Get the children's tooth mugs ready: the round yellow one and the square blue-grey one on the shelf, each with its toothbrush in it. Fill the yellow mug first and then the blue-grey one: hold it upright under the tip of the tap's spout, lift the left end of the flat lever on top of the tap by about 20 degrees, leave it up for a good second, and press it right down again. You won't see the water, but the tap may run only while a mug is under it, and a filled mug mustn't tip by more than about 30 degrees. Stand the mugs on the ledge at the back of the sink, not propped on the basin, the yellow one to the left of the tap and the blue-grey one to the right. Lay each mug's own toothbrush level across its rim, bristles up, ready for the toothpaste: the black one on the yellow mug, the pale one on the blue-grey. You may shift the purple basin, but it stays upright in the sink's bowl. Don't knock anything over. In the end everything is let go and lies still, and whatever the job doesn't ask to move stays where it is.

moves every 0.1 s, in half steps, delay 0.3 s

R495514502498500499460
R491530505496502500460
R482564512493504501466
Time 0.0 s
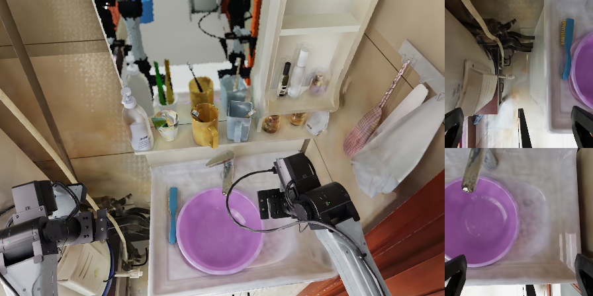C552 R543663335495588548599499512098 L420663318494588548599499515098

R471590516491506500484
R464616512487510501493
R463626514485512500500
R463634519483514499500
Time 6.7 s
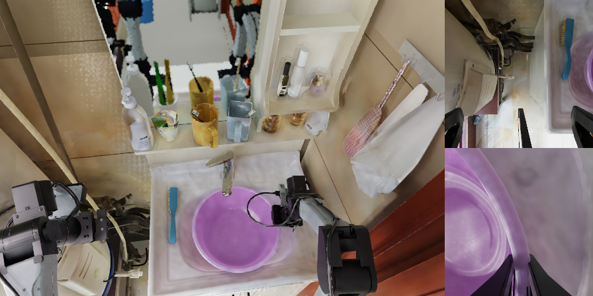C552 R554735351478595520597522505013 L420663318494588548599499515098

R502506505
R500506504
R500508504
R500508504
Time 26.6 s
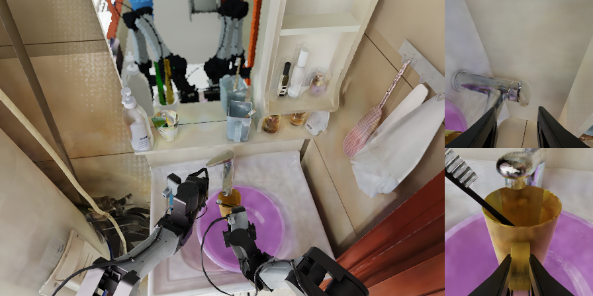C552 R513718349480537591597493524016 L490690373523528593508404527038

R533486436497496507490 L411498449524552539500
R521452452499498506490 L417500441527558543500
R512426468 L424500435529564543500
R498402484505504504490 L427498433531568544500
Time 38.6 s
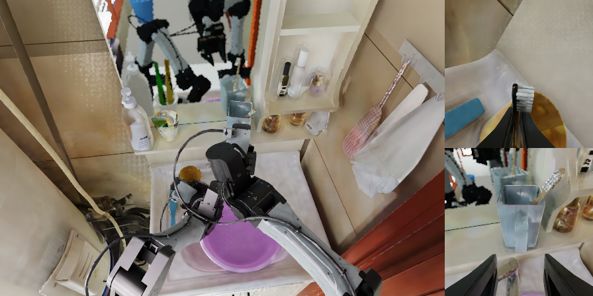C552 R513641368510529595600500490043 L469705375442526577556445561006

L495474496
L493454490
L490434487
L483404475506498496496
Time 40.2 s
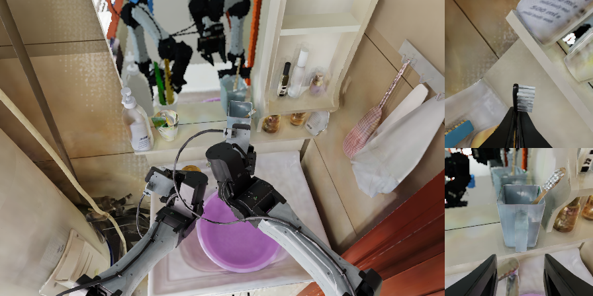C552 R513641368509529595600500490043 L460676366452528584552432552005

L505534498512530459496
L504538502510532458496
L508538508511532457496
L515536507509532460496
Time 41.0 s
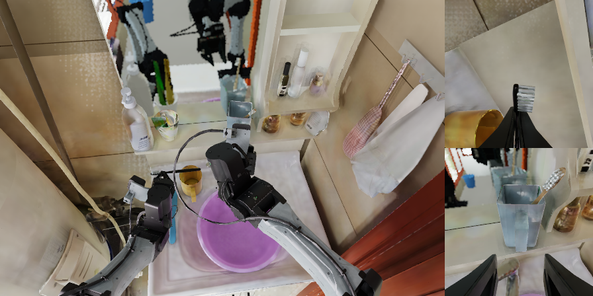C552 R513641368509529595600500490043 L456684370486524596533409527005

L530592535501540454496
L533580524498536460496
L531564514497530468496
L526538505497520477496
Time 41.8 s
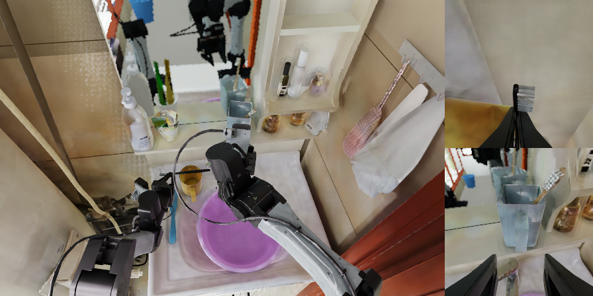C552 R513641368509529595600500490043 L459704382516515598508401514005

L504508495499504493496
L504504495498502495496
L504504495498502495496
L502504495498502495496
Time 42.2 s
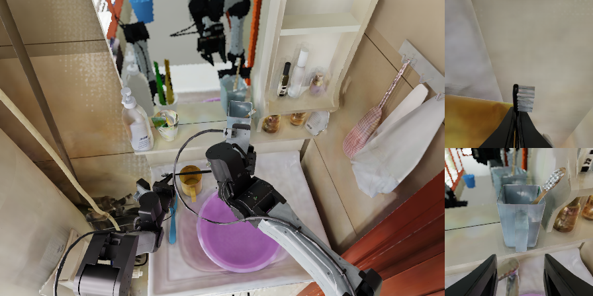C552 R513641368509529595600500490043 L460706382519514597505401513005

L502504495498502495496
L502504495
L502504495
L502504496
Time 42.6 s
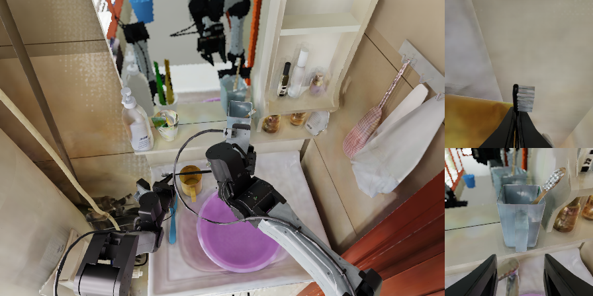C552 R513641368509529595600500490043 L460706382519514597505401513005

L500504496
L500504496
L500504496
L499502497
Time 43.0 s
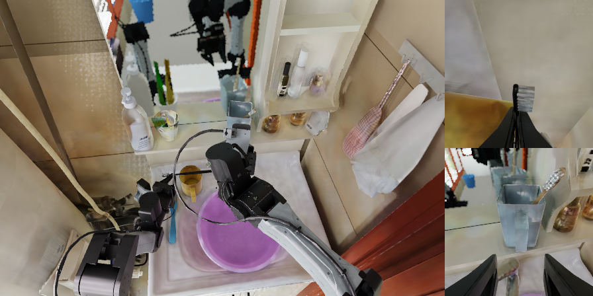C552 R513641368509529595600500490043 L461706382520514597503401513005

hold
hold
hold
R501504512 L500498500500500500540
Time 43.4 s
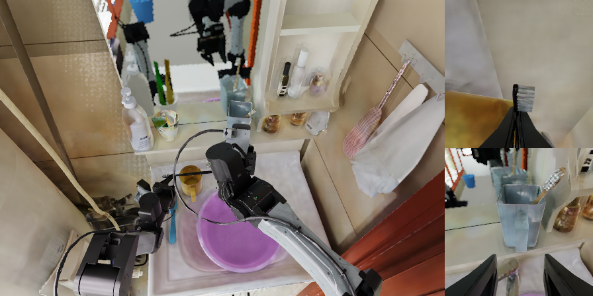C552 R513641368509529595600500490043 L461706382520514597503401514005

R503508523 L500498500500500500540
R507516547 L500498500500500500531
R508528565496502498500 L500498500500500500508
R502538569494500495500 L498492490
R494534563494498495500 L496486479
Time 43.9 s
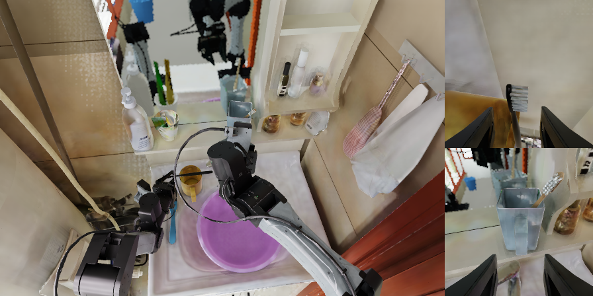C552 R513640369509528596599502490043 L461706381520514597503401514043

R493516556 L491480457
R496500553 L488464444
R497498547 L482448428502502501500
R495502541 L479440419499502502500
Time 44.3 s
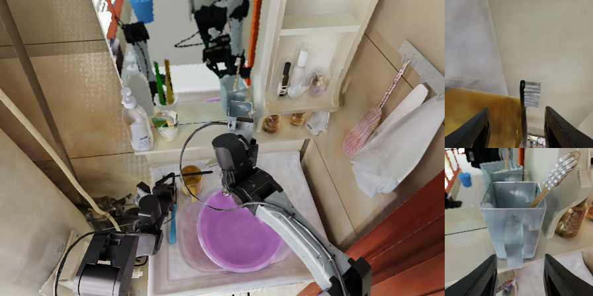C552 R516646379511531594599501488043 L460709379520517596503401517050

R491502529 L477428409492504503500
R493498521 L480422403489506506500
R493494516 L483426420493508506500
R493492515 L489432440501508507500
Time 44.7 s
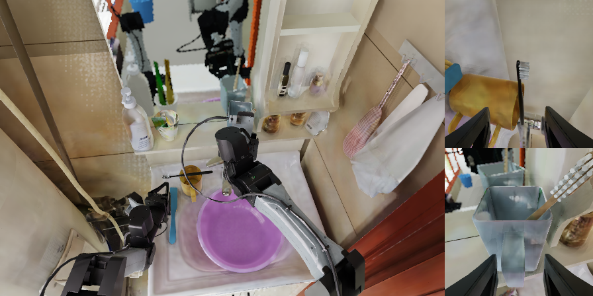C552 R517647384511531595599501488043 L457704366520522595503402522050

R495492515 L497466468502506505500
R495494515 L503488484502506505500
R497500512 L503498493500504504500
R497500507 L502500495
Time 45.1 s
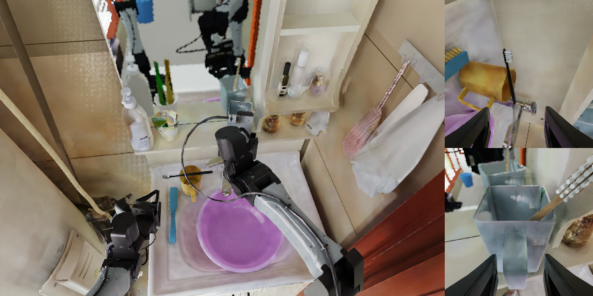C552 R516647385510531595599501489043 L453694353521528594504404528050

L502498496
L502496496
L502496496
L501496498
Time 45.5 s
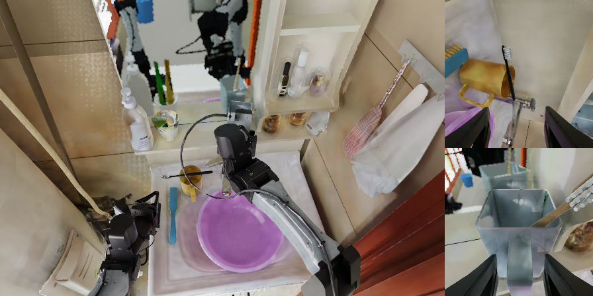C552 R516647386510530595599501489043 L453693352522528593505404528050

hold
hold
hold
R500502500500500500460 L500500500500500500480
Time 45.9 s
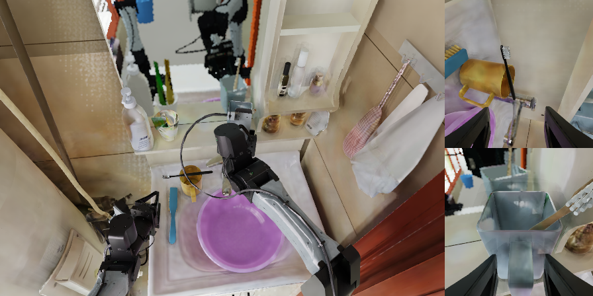C552 R516647387510530595599501489043 L453693352523528593506404527050

R500502500500500500460 L500500500500500500480
R500502500500500500482 L500500500500500500490
R500502500500500500483
R500502500500500500483
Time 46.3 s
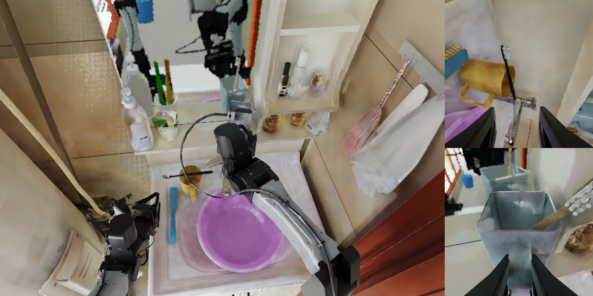C552 R516647387510530595599501489018 L453693352523528593507404527036

R500502500500500500483
R500488500
R498474499499500497490
R499462488502500496490
R501454478
R511462446
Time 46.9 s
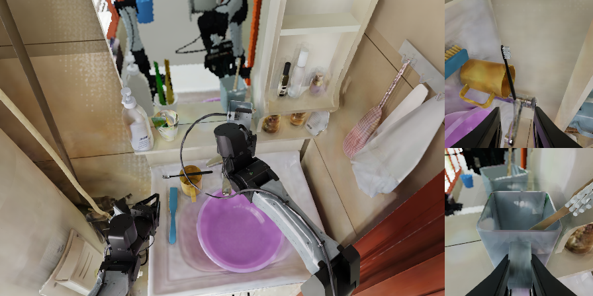C552 R515646387510531595599500489018 L453693352523528593507404527031

R520464415
R531466380506502501490
R541464365508504501490
R548488368505504502490
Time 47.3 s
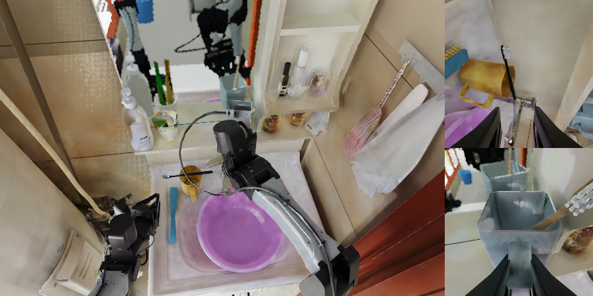C552 R516645385510532594599498490018 L453693352523528593507404527031

R549516375
R548558392497502501490
R546586407496500500490
R540606426495496502490
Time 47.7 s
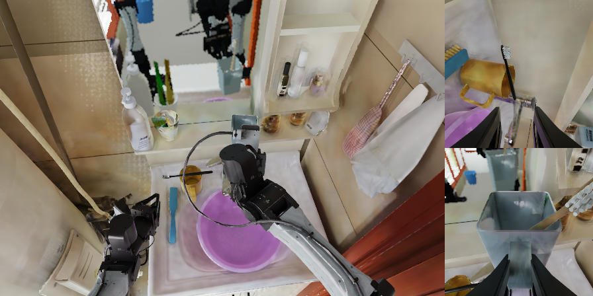C552 R519642365507531595600497493018 L453693352523528593507404527031

R532614438495494502490
R523622453495494502490 L515498507
R513626462495492502490 L528496510
R505630474495490502490 L560492527
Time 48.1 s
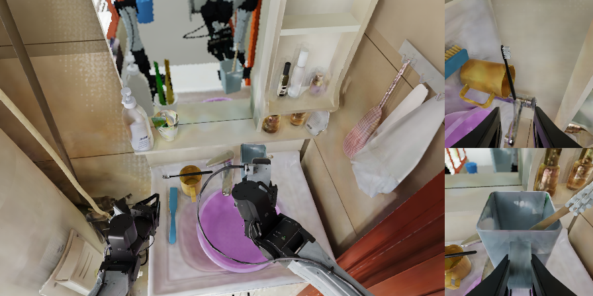C552 R526657351505534594600496496018 L453693352523528593507404527031

R503632479495490502490 L588486544
R501632483496490500490 L608478561
R503636484494490499490 L614472568502490496500
R504640486493492497490 L610474573502486496500
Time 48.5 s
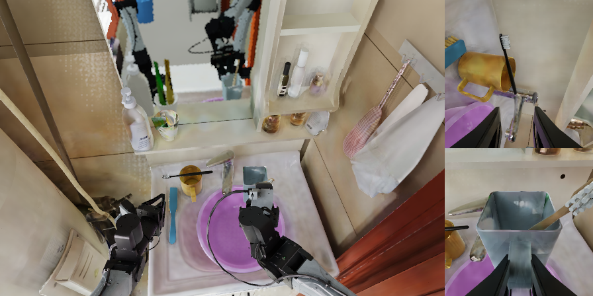C552 R528678347502535594600498499018 L460693353525529592509404527031

R506648487490492493490 L603480574502486496500
R500638489491492491490 L572488578502486496500
R495624491491494491490 L550496579502486496500
R481590498491496490490 L530504581500488496500
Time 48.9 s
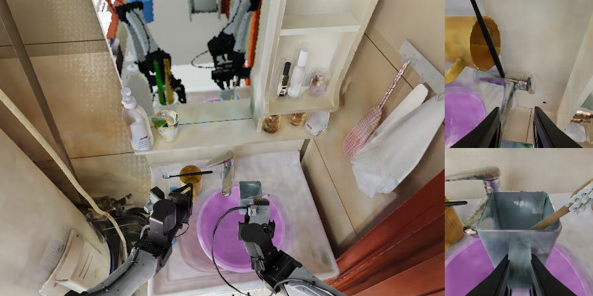C552 R527698346496535594600501504018 L481691362528529592510404527031

R473562501494496489490 L525510581500492496500
R464528506500498491490 L523508571500494496500
R452504514503500493490 L517508560500494496500
R447486520508502497490 L516504553
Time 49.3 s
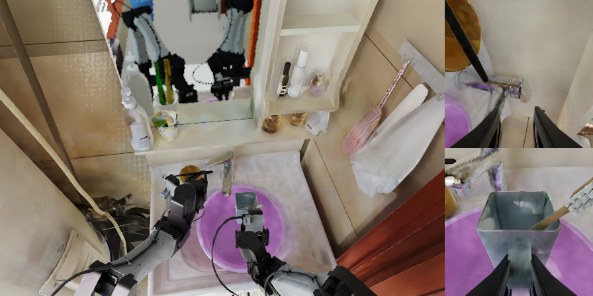C552 R525715347495538592600499506018 L489690372524529593510404527031

R448480523508504497490 L514504552
R461484518509506495490 L511504549
R469484517508506497490 L508506545
R485488509506506496490 L503506537
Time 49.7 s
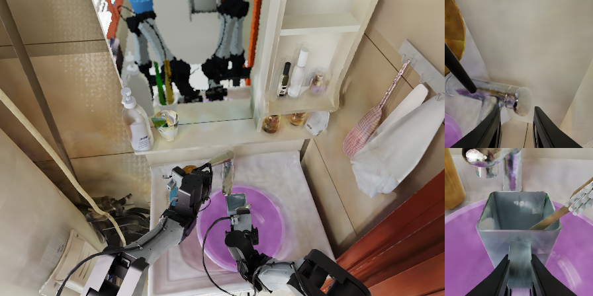C552 R517720349493540591599494510018 L493692381524529593509404527031

R494486504505506498490 L501506527
R500488500505506498490 L500506520
R501488498503504497490 L501504518
R499490497 L499504517
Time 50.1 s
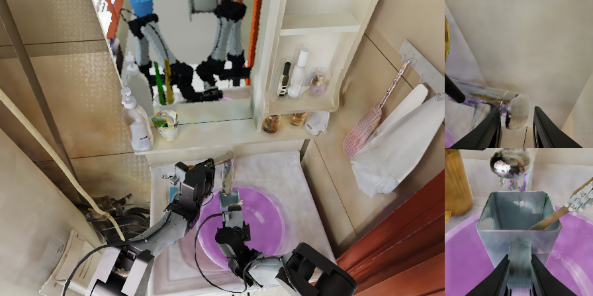C552 R512720352494539592599493510018 L494692385524528593509404527031

R498488499 L498504519
R497486501 L498504514
R502490501 L498504510
R503494499 L498502504
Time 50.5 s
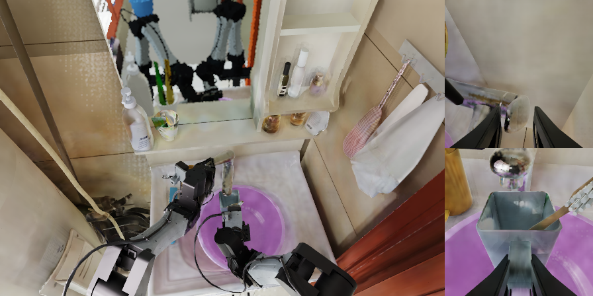C552 R512720351495539592599492509018 L495692386524528593509404527031

R501496498
hold
R500496500
hold
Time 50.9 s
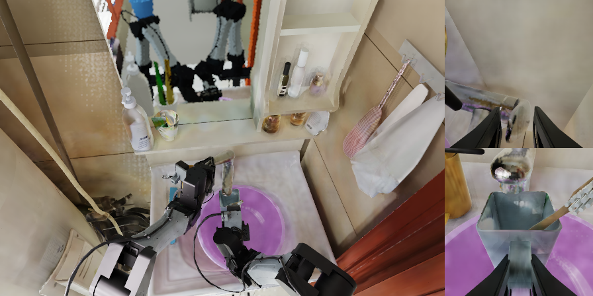C552 R512719352496538593599491507018 L494693387523529593507404528031

hold
hold
hold
hold
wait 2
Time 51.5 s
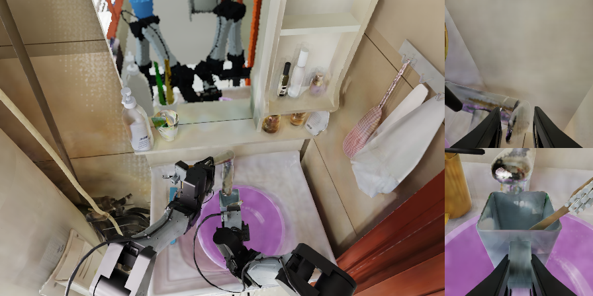C552 R512718352496537593599491507018 L494693387523529593507404528031

hold
L501488503
L500476504
L502466505
L503462503
L504458502
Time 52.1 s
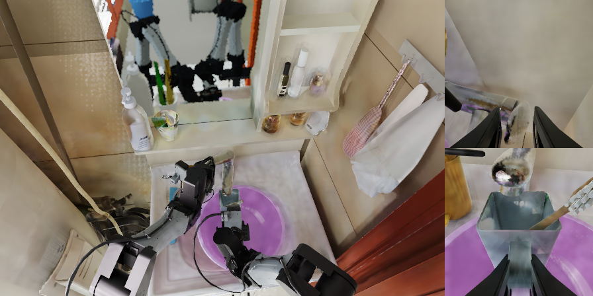C552 R512718352496537593599491507018 L494692388523529593507404528031

L505452502
L507446503507502499500
L507442503510502498500
L507442503511502496500
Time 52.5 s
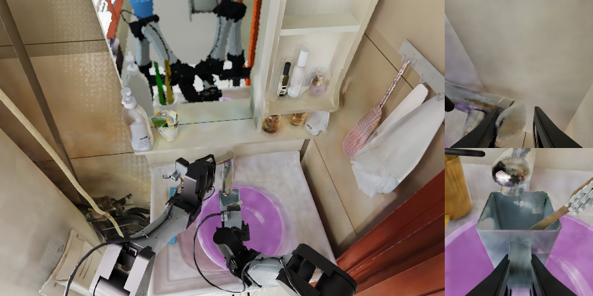C552 R512718352496537593599491507018 L495691389522531592508405530031

L508446501511502496500
L506450501511502496500
L506452501511502496500
L506452501511502496500
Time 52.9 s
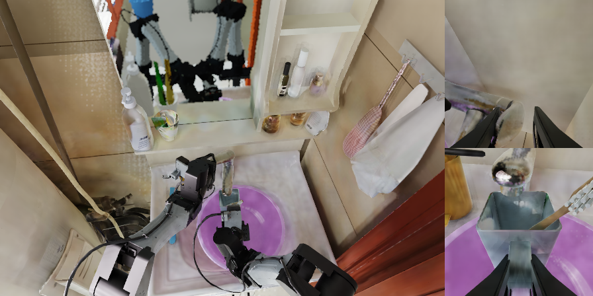C552 R512718352496537593599491508018 L495690389522533592509406532031

L506452501511502496500
L506454501510500498500
L505458498508500497500
L501466498507500499500
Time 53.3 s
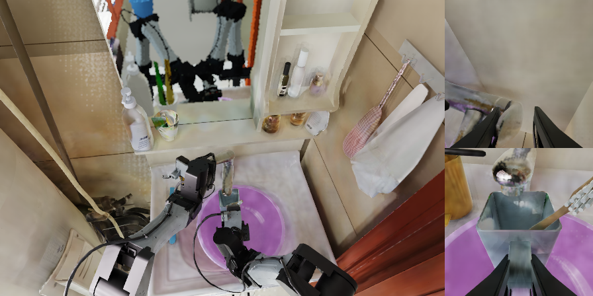C552 R512718352496537593599491508018 L495689389522533592509406532031

L497474497
L497476497
L498478495
L497480497
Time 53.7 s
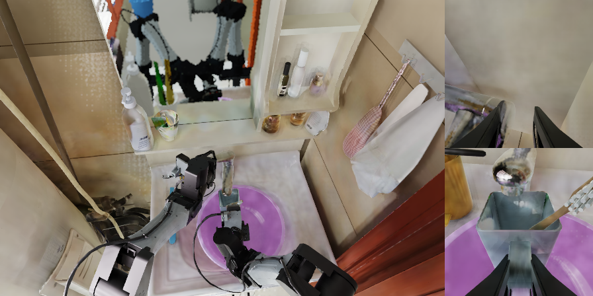C552 R512718352496537593599491508018 L495687390522531592508405530031

L499486497
L498496499
hold
L500506500
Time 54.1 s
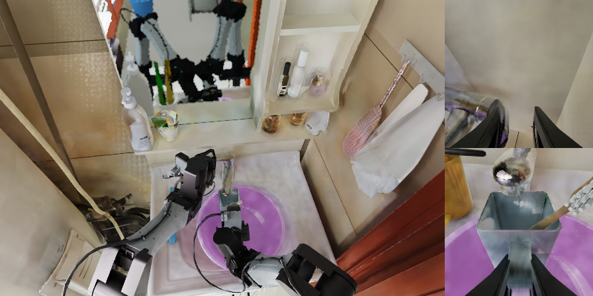C552 R512718352496537593599491508018 L495684390522529593508404528031

L500506500
L500506500
L500506500
L500506500
L500506500
L500506500
L502506501
L500506500
L500506500
L500518500
L502532501
L501550498
L498570495
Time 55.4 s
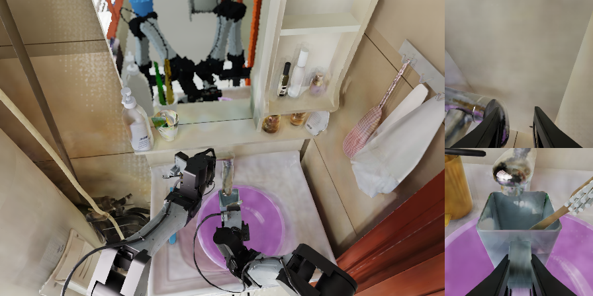C552 R512718352496537593599491508018 L495683390522529593508404528031

L496584494493500501500
L492598492489500504500
L492610492484502506500
L494622493482502507500
